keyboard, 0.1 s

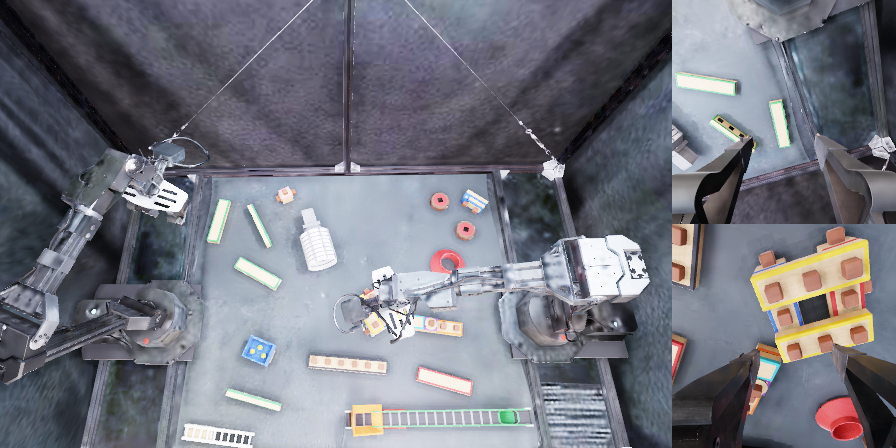R 107 961 197, 0 100 1, -29 -1 96, 55. L -385 820 377, 0 100 0, -94 0 34, 56. Camera 1056, -2 92 40, 100 2 0

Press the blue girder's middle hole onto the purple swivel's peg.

R> f2 s1 q2
